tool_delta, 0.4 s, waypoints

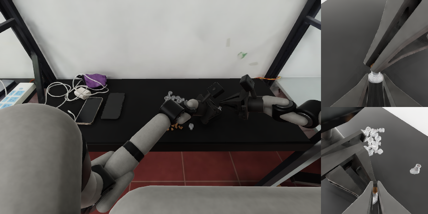R 241 432 439, -80 40 44, 48 -1 88, 6. L 230 471 438, 85 44 29, 33 -1 -95, 18. Base. Camera 499, 0 72 70, 100 0 0

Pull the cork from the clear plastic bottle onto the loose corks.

R498500490500498501496 L492498504500500500493
